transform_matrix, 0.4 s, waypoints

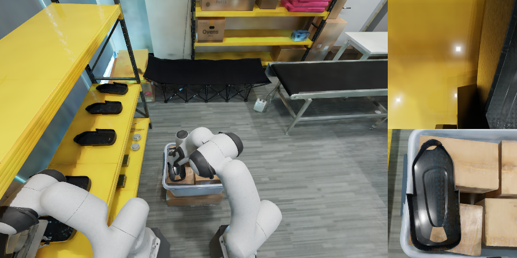R 519 38 55, 7 1 -100, 9 -100 0, 42. L 19 759 34, 3 -55 -84, 100 5 1, 2. Camera -124 2 1157, 63 -3 -78, -3 -100 2
right matrix: 0.993 0.090 0.075 0.519 0.089 -0.996 0.009 0.038 0.075 -0.003 -0.997 0.055; gripper: 0.042
left matrix: -0.037 0.999 0.032 0.019 0.834 0.048 -0.549 0.759 -0.550 0.007 -0.835 0.034; gripper: 0.002

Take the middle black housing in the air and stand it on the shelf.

right matrix: 0.993 0.089 0.076 0.519 0.089 -0.996 0.010 0.038 0.076 -0.003 -0.997 0.055
left matrix: -0.036 0.999 0.032 0.018 0.835 0.048 -0.548 0.759 -0.549 0.007 -0.836 0.030; gripper: 0.000
